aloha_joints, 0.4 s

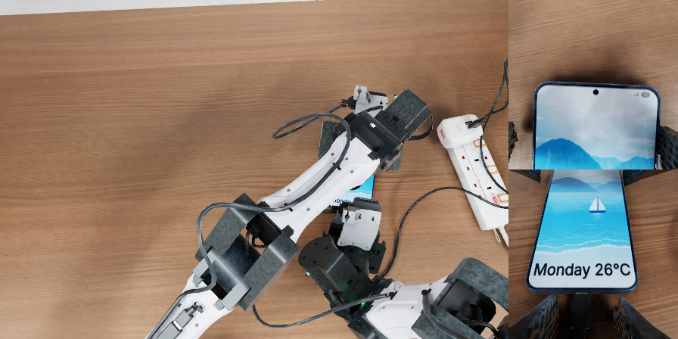R joints 45 97 17 30 46 41, 278 -139 16, 82 -20 -54, -23 -97 1, 35. L joints -50 153 135 -53 -16 -34, 419 -165 17, 42 -6 -90, -20 -98 -3, 89. Camera 44 44 906, 35 -2 -93, -6 -100 0
[-0.875, 2.672, 2.358, -0.930, -0.285, -0.596, 0.99, 0.783, 1.702, 0.292, 0.524, 0.803, 0.712, 0.39]

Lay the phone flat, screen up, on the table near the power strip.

[-0.877, 2.638, 2.477, -1.019, -0.290, -0.586, 1.00, 0.824, 1.442, 0.314, 0.210, 0.829, 0.753, 0.39]
